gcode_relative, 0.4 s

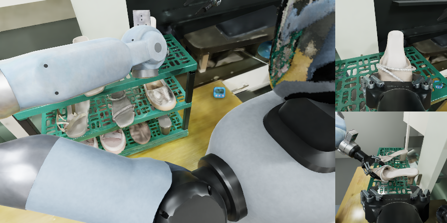R 546 -129 595, 5 85 -53, 100 -6 0, 87. L 515 48 489, 76 -33 -56, -39 -92 1, 89. Camera -70 266 887, 59 -29 -75, -44 -90 0

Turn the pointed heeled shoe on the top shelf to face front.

T1 G91 G1 X0.0 Y0.0 Z0.0 A0.0 B0.0 C0.0 S88.0
T2 G91 G1 X-0.9 Y-7.5 Z-4.7 A0.2 B-0.1 C13.2 S49.0
